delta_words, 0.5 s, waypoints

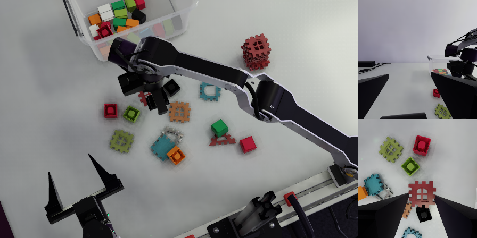R -68 1330 439, -8 100 -2, -34 -1 94, 52. L -229 1186 221, -45 7 89, 89 2 45, 88. Camera 1381, 0 96 27, 100 0 0

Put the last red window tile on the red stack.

R right 119 up 83 away 47 cw 2 close 18
